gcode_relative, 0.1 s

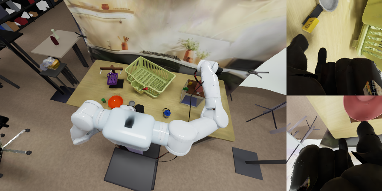R 569 -462 338, 22 13 -97, -50 86 1, 35, tips 7 -117 210, 7 -170 193, -4 -126 111, 10 -126 101, 20 -115 89. L 253 58 86, 9 27 -96, 63 -76 -16, 33, tips 5 135 199, 14 173 190, -1 135 104, 16 126 89, 28 121 85. Camera -138 -92 1042, 50 12 -86, 24 -97 0

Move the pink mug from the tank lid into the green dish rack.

T1 G91 G1 X0.1 Y0.4 Z-0.2 A0.2 B0.0 C0.0 S33.2
T2 G91 G1 X-1.1 Y-1.5 Z-0.5 A0.0 B0.2 C0.1 S32.0
